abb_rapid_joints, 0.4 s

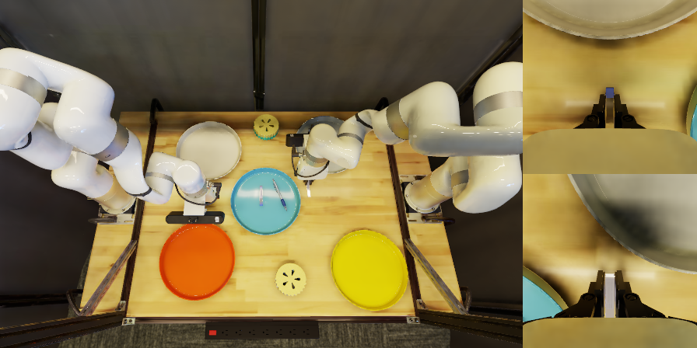R joints -12 13 -39 11 26 67, 68 -140 15, -9 0 -100, 3 -100 0, 10. L joints -1 -1 -17 6 18 83, -10 235 13, 3 0 -100, 0 -100 0, 9. Camera -306 39 1015, 37 -1 -93, 0 -100 0
T_ROB_R: MoveAbsJ [-11.6,13.2,-38.6,11.4,26.4,67.4], vmax, fine, tool0;
T_ROB_R: g_MoveTo 9.7;
T_ROB_L: MoveAbsJ [-0.7,-1.5,-17.2,5.8,18.3,83.1], vmax, fine, tool0;
T_ROB_L: g_MoveTo 9.0;

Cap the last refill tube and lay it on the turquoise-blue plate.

T_ROB_R: MoveAbsJ [-11.9,8.5,-39.5,9.7,32.1,69.1], vmax, fine, tool0;
T_ROB_R: g_MoveTo 4.0;
T_ROB_L: MoveAbsJ [-1.3,-8.3,-18.2,4.2,26.2,84.3], vmax, fine, tool0;
T_ROB_L: g_MoveTo 3.2;
